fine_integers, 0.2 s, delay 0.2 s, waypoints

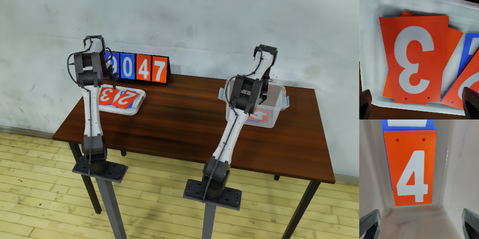R 483 -343 118, 10 -2 -99, 99 4 10, 86. L 427 402 81, -1 0 -100, 22 -97 0, 97. Camera -619 -273 943, 71 19 -68, 26 -97 0
48287,-34251,11801,21205,21970,910,8577,42699,40221,8132,31185,3532,-170,9660

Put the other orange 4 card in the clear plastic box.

48209,-34265,18962,20195,20935,2069,8569,42679,40189,8196,31153,3525,-107,9702
